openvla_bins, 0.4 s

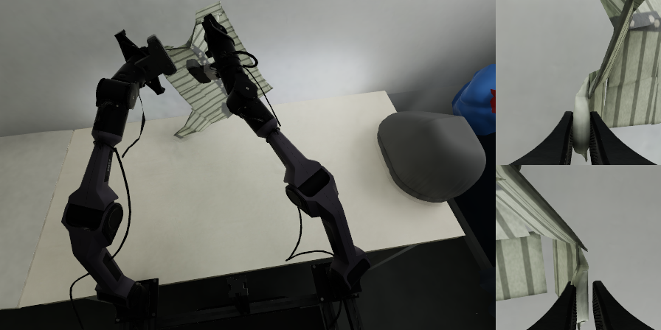R -93 -353 697, -37 -90 24, -27 -15 -95, 12. L -254 -296 742, 9 -70 71, 40 68 62, 11. Camera 968, -2 -51 -86

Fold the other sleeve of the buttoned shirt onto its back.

125 121 124 142 126 121 0 126 123 125 132 130 126 0
